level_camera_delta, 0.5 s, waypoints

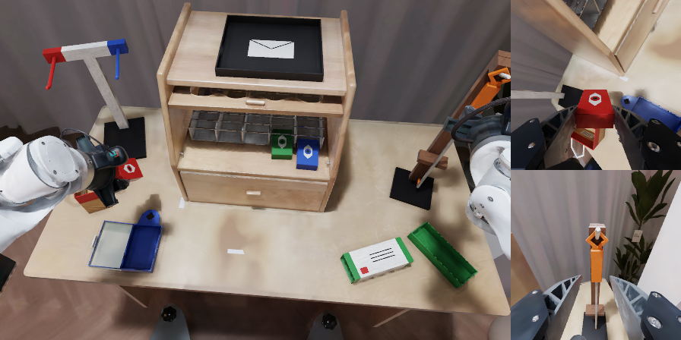R 435 450 437, 36 30 88, 93 0 -38, 46. L -303 599 403, 10 83 56, 42 47 -78, 50. Camera 821, 0 83 56, 100 0 0

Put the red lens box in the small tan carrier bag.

R500500500500500500501 L355542556459492543489
